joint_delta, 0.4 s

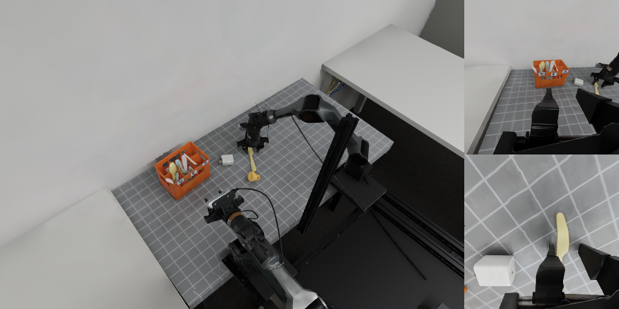R joints 33 134 -91 -7 51 68, 382 -79 13, 6 -6 -100, -51 -86 2, 46. L joints -4 10 -7 -2 24 1, 180 284 239, 92 -9 -38, -10 -99 0, 46. Camera -286 585 1197, 47 -39 -79, -63 -78 0

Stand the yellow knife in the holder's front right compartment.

R499506497501490499455 L500500500500500500501
